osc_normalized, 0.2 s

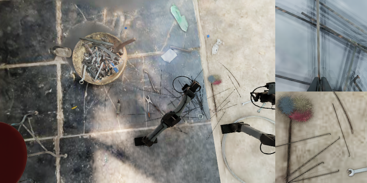R 278 -446 316, 50 -1 -87, 1 -100 2, 98. L 412 -54 30, 30 -34 -89, -75 -66 0, 3. Camera 259 442 1343, 14 -2 -99, -14 -99 0

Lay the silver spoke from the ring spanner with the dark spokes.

[0.000, 0.000, 0.000, 0.000, 0.000, 0.000, -1.00, 0.008, -0.015, -0.052, 0.002, -0.004, 0.001, 1.00]
